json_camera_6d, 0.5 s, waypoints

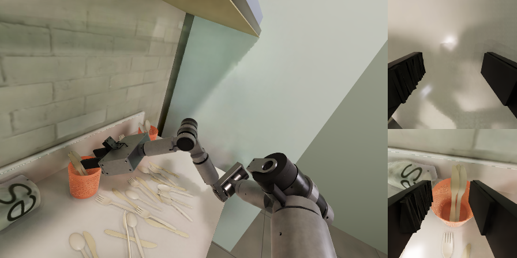R -302 89 555, -95 18 24, 14 -43 89, 45. L -590 441 -30, -12 95 29, -72 -28 63, 72. Base. Head -50 36. Camera 575, 30 -84 -46
{"right": {"position": [-0.302, 0.089, 0.555], "rotation": [-0.267, -0.883, -0.387, 0.143, -0.433, 0.890], "gripper": 0.045}, "left": {"position": [-0.590, 0.441, -0.030], "rotation": [-0.679, 0.136, -0.722, -0.725, -0.283, 0.628], "gripper": 0.072}, "base": [0.000, 0.000, 0.000], "head": [-0.873, 0.628]}

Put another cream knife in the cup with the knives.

{"right": {"position": [-0.277, 0.067, 0.541], "rotation": [-0.256, -0.885, -0.390, 0.141, -0.433, 0.890], "gripper": 0.072}, "left": {"position": [-0.590, 0.441, -0.030], "rotation": [-0.679, 0.135, -0.721, -0.724, -0.283, 0.629], "gripper": 0.071}, "base": [0.000, 0.000, 0.000], "head": [-0.872, 0.628]}
